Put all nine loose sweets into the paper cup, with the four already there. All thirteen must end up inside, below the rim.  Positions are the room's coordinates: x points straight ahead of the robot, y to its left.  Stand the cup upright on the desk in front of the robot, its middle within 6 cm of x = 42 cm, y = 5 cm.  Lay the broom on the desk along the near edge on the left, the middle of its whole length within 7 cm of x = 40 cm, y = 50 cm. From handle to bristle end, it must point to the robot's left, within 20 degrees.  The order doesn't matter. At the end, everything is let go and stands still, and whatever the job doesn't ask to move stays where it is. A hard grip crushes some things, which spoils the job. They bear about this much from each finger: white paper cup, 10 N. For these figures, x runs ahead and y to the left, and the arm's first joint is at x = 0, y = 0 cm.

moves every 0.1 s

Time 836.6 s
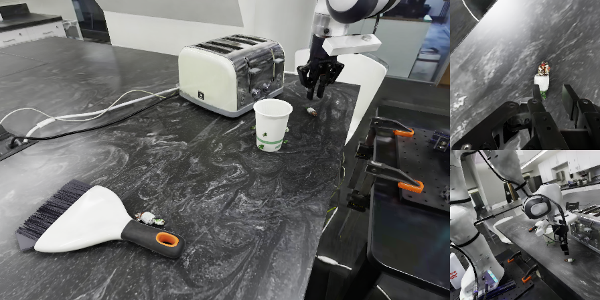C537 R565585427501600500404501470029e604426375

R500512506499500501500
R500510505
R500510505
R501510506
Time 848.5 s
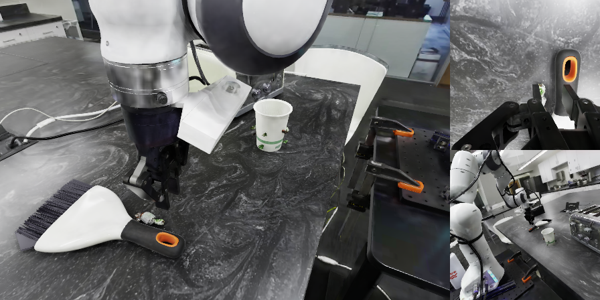C537 R476578321499600500467499406030e570444346

R487512483
R489510486500499498500
R491508488
R493507490
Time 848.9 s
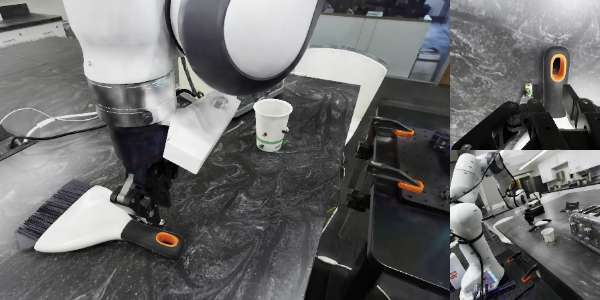C537 R473581317499600499468499405030e567448345

R494506491500499499500
R494506492
R494506492
R496505493
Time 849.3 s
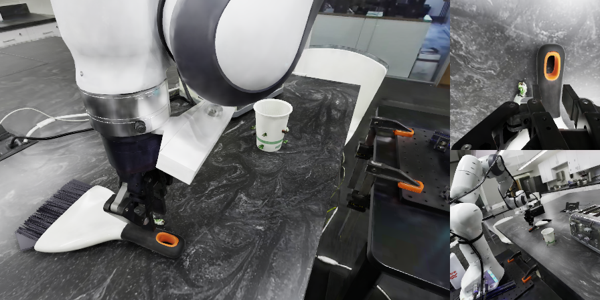C537 R471583315499600499469499405030e565450344

R498503495
R499501497
R500500498
hold
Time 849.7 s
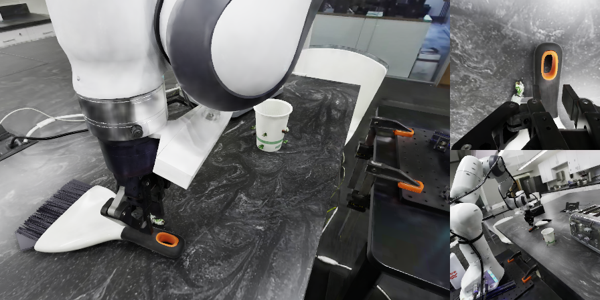C537 R471584314499600499469499405030e565451344

R501500498
R501500498
hold
hold
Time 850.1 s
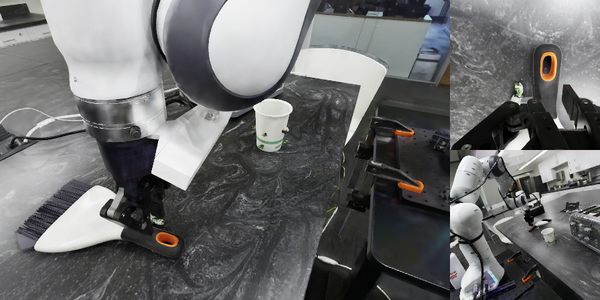C537 R471584314500600499469499405030e564451344

hold
hold
hold
R500510500500500499528
R501517499500500499528
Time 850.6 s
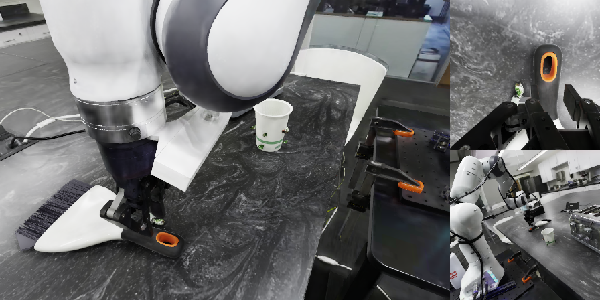C537 R471584314501600500469500405037e564452344

R501523499500500499524
R500523498500500500516
R498520498500500501507
R496516498
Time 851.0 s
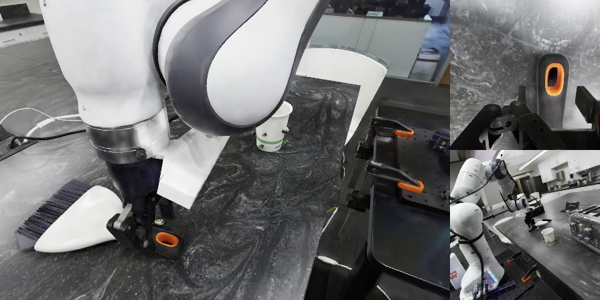C537 R473591314503600500469501405058e562455343

R495512498
R494511498499500503500
R494510498499500503500
R494511498499500503500
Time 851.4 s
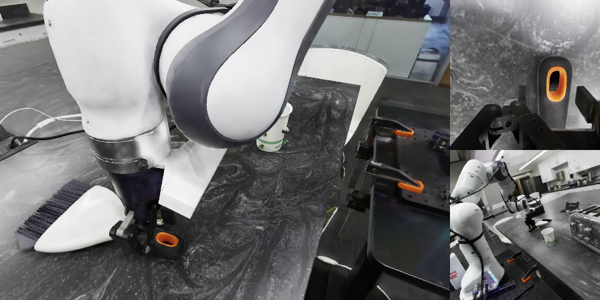C537 R473594314504600501469502405058e561457343

R495509498499500503500
R495506498499500503500
R495503498499500503500
R495501498499500503500
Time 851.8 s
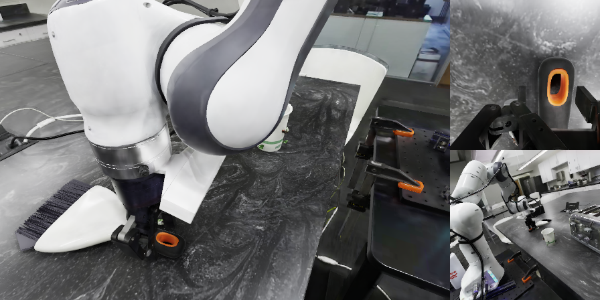C537 R473596314504600500469502405058e560458343

R495501498499500503500
R495501498499500503500
R496501499
R498501499
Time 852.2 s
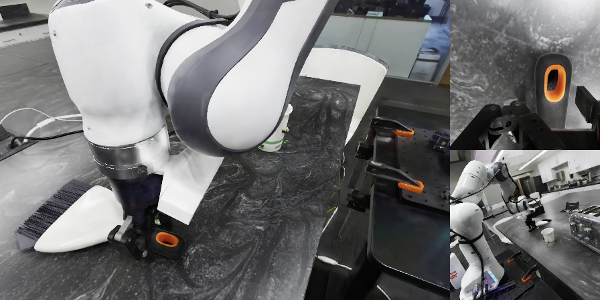C537 R471596313502600500469500405058e560458343

hold
hold
hold
R502500501
R502500501
R502500501
R502500500
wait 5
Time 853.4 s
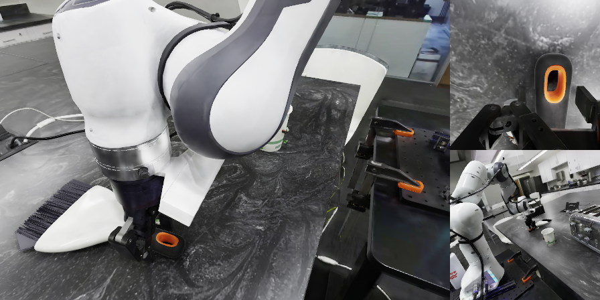C537 R471596313501600500469500405058e560458343

R500498500500500500460
R501498500500500500460
R501498500500500500460
R501498500500500500460
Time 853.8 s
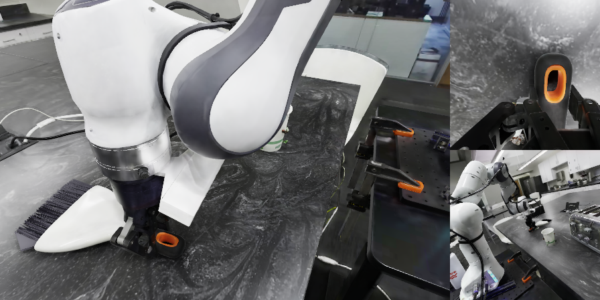C537 R471596313501600500469500405036e560458343

R501498500500500500463
R501498500500500500463
R503485499500496500463
R506473498500492500490
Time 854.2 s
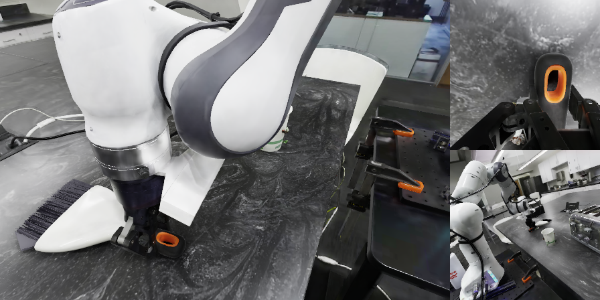C537 R471595313501600500469500405036e560458343

R510471495500484500490
R516473493500478500490
R521480493500474499490
R523487494500472498490
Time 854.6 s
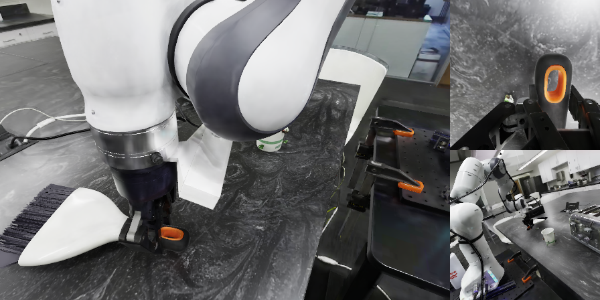C537 R475589310500600501488500401036e563453343

R523491494500471498490
R522492494499471499490
R521493493499471499490
R519492492499471500490
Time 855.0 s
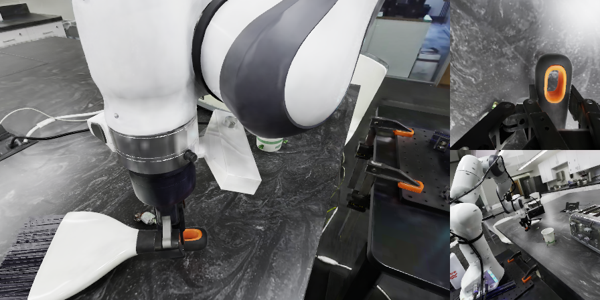C537 R482589308502600501515501401036e565449344

R518493492499471500490
R517493491498471501490
R517494491498471501490
R517494492498471501490
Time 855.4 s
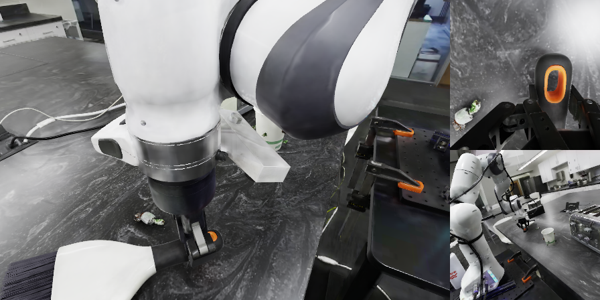C537 R488588305502600502542501409036e567447345

R517495492498471501490
R516495492498471500490
R516496492498472501490
R515496491498472501490
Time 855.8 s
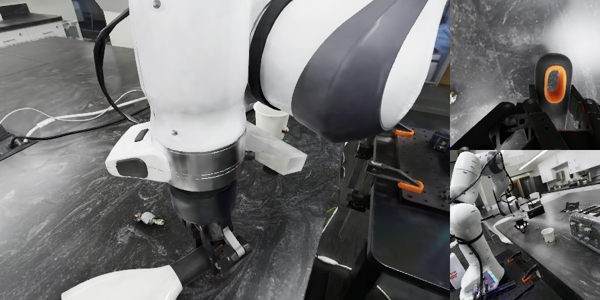C537 R494589302502600502565500424036e568446346

R514498491498472501490
R514498491498472501490
R508497494498479501490
R503500496498485501490
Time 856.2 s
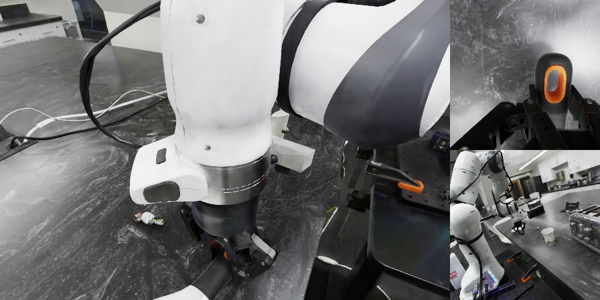C537 R500591300502600502581500441036e569445347

R498502498498490501490
R496504499498492501490
R495506498498493501490
R494508497498493501490
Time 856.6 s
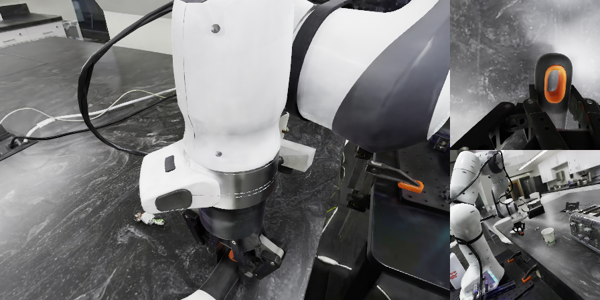C537 R501592300502600503585500447036e569445347

R493510497498494501490
R493511497498494501490
R492509497497495501490
R491506497497496501490
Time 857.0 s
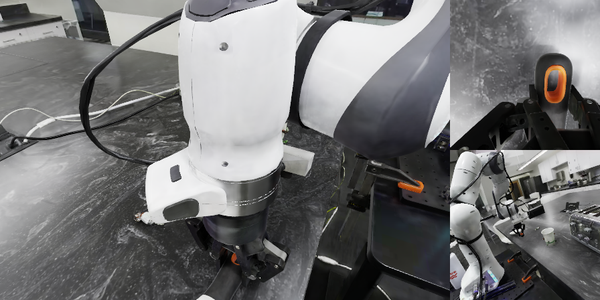C537 R502594300502600502587500450036e568446347

R490504497498497501490
R490502497498498502490
R490501497498498502490
R490501497
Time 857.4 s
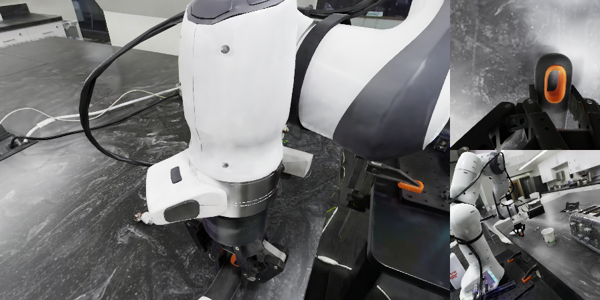C537 R502594299501600502587500451036e567447347

R492502498
R493502498
R494501498
R496501499
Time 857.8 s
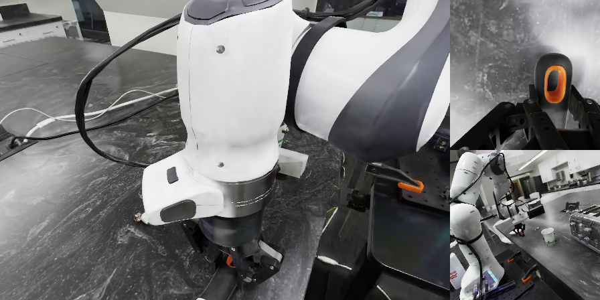C537 R500595299500600501588500452036e567448347

R497500499
hold
hold
hold
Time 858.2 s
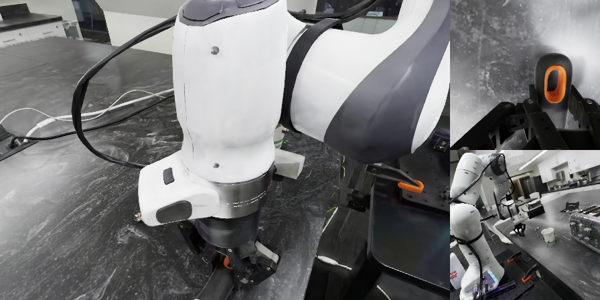C537 R500595299500600500588500452036e566448347

hold
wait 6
R502499500500500499521
R502499500500500499521
R501480500500503499521
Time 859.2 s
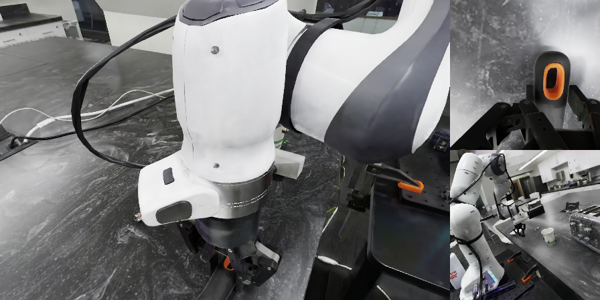C537 R499595298500600500588500452047e567447348

R501462501500505499515
R496456507501513499506
R494456513502519499500
R491466519502524499500
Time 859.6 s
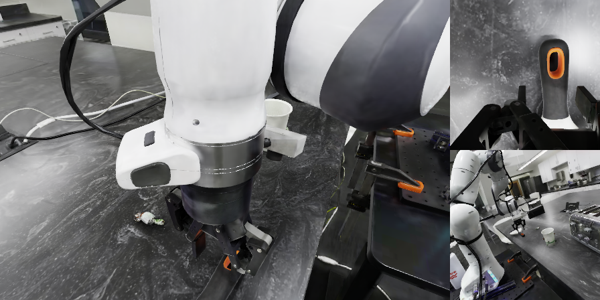C537 R496584299499600499582500442058e570443349

R489476521502528498500
R486485522502529498500
R482490524502530498500
R479495524501530498500
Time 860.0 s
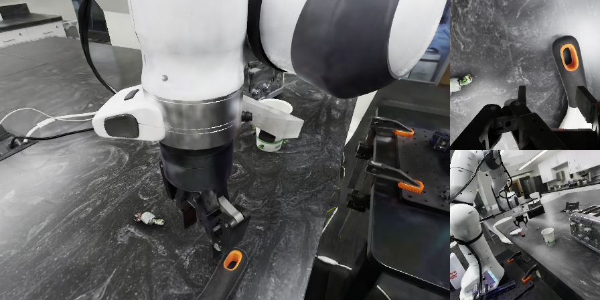C537 R490579305499600499564500423058e573441349

R478497523501530498500
R477500521501530498500
R476504519501530498500
R476507517501530497500
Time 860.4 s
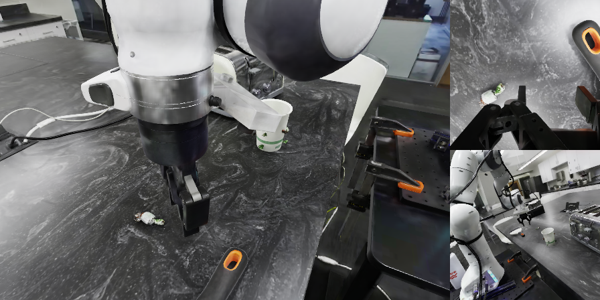C537 R483578312499600500540500408058e572442350

R475510516501529497500
R474512517501529497500
R474513517500530498500
R474514517500530498500
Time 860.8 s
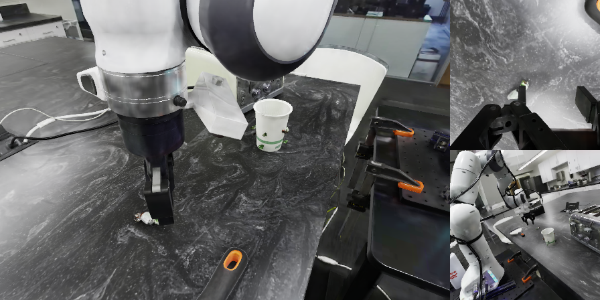C537 R476579318499600500514500401058e568446349

R475515517500530498500
R482513511501522497500
R484514509501520497500
R485514507501519497500
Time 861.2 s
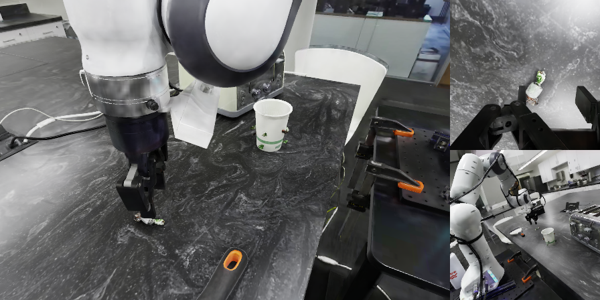C537 R470582323499600500492500400058e565450349

R486513508501519498500
R489511506501514498500
R492512505500513498500
R494512503500512498500
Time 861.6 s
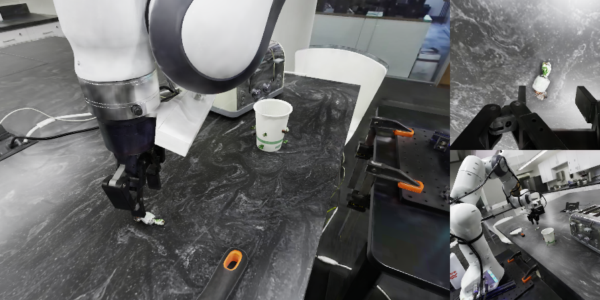C537 R466584325499600499479499402058e563452349

R495513503500512497500
R495513503501512498500
R495513503501512498500
R495513503501511498500
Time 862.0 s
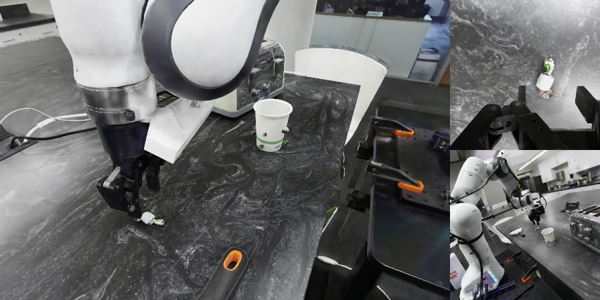C537 R465586326499600499471499404058e562454348

R496511502501509498500
R498509501501507498500
R499507500501505498500
R500506500501504498500
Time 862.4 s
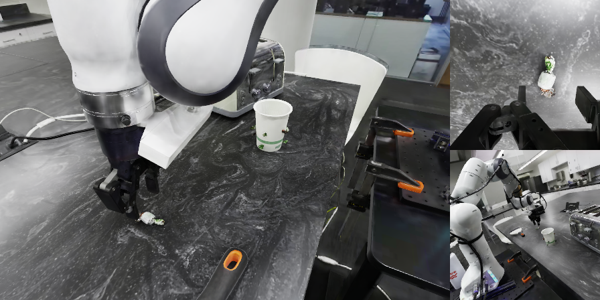C537 R464587327499600499467499406058e561456348

R501505500501503498500
R501505500501503498500
R501505500500502498500
R500503499
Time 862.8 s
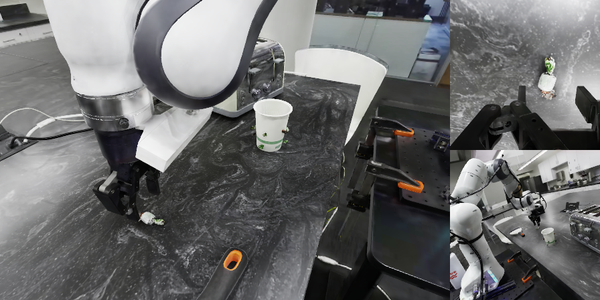C537 R464588326501600500465500406058e561457347

hold
hold
hold
hold
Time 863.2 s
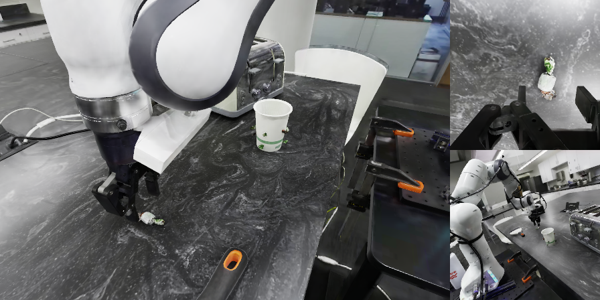C537 R464589326501600500464500407058e560457347

hold
hold
R501506500500500500486
R501511500500500500486
R500514500500500500489
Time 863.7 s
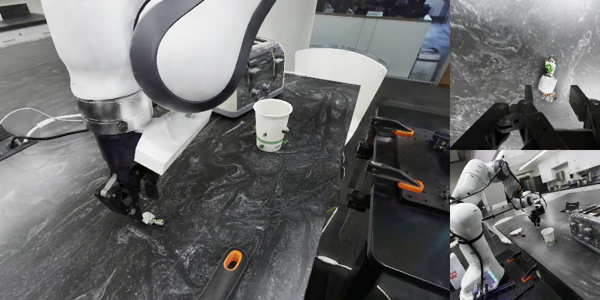C537 R464590326502600500464500407044e560458347

R499515500
R497514500
R495513500
R494512500
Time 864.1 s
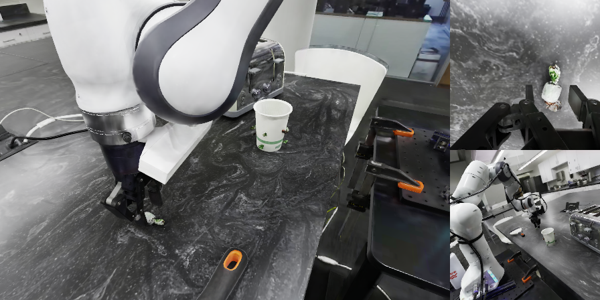C537 R465594327504600500464501407044e559460347

R494511499500500503500
R494509499500500503500
R494506499500500504500
R493504499500500504500
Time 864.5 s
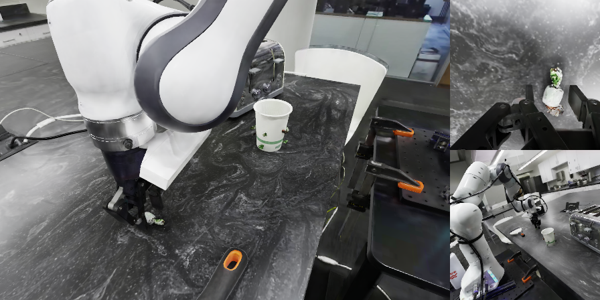C537 R465596327504600500464501407044e558461347

R494502499500500504500
R494502499500500503500
R495502500500500503500
R496502500
